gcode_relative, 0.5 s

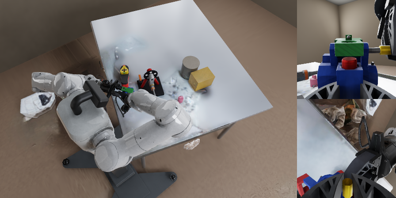R 234 131 176, -6 66 -75, -44 66 62, 10. L 264 187 135, 52 -85 12, -85 -53 -4, 25. Camera -6 -449 1199, 30 41 -86, 81 -59 0

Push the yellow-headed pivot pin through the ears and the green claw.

T1 G91 G1 X4.4 Y2.8 Z0.3 A0.0 B0.0 C0.0 S0.0
T2 G91 G1 X0.0 Y0.0 Z0.0 A0.0 B0.0 C0.0 S0.0
